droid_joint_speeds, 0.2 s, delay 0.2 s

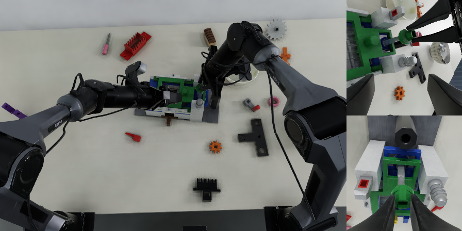R joints 22 116 -93 21 67 105, 377 -83 142, 0 34 -94, -100 3 1, 17. L joints -21 100 -54 -86 42 56, 324 16 162, 22 -80 -56, -31 -60 74, 60. Camera -17 -1 830, 40 1 -92, -2 -100 -2

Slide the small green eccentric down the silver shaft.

[0.01, 0.06, 0.12, 0.03, -0.16, -0.07, 1.00, 0.00, 0.00, 0.00, 0.00, 0.00, 0.00, 0.40]
